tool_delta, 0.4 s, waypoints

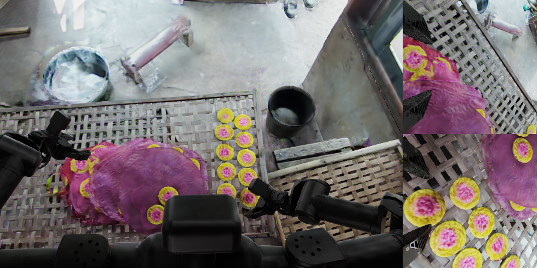R 161 1265 204, -45 86 22, 51 5 86, 86. L -474 1123 385, 25 91 34, 81 0 -58, 87. Camera 1283, -2 93 36, 100 2 0

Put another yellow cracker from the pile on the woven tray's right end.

R640423530514505467502 L500500500500500500501
